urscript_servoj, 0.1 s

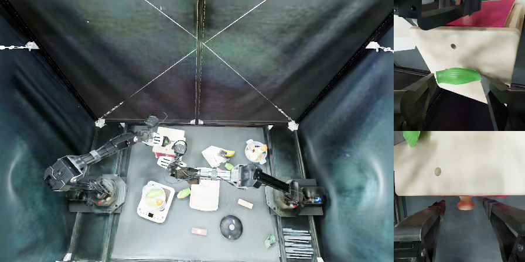R joints -8 48 -34 -40 54 118, 183 164 67, 57 36 -74, -12 -86 -50, 50. L joints 48 -11 38 -26 26 -8, 258 173 138, 30 -54 -79, 33 83 -45, 58. Camera -203 10 1244, 43 -1 -90, 1 -100 1
servoj([-0.1311, 0.8373, -0.5989, -0.7045, 0.9351, 2.0657]) # right
rq_move(72) # right
servoj([0.8381, -0.1904, 0.6696, -0.4618, 0.4585, -0.1415]) # left
rq_move(40) # left

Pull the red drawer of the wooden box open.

servoj([-0.1322, 0.8571, -0.6106, -0.7025, 0.9422, 2.0605]) # right
rq_move(77) # right
servoj([0.8354, -0.1869, 0.6711, -0.4487, 0.4655, -0.1578]) # left
rq_move(190) # left
